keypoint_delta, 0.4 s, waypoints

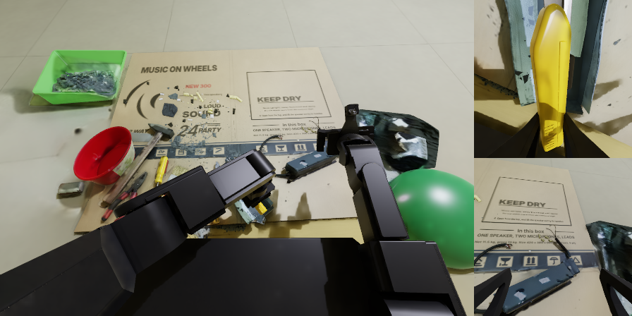R 306 519 392, 12 54 83, 99 -17 -3, 99. L 55 667 227, 6 100 -5, 82 -1 58, 23. Base. Camera 757, 0 86 50, 100 1 0

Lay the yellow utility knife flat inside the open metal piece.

R500500500500500500500500500 L505501500490500494507499505 B500500500
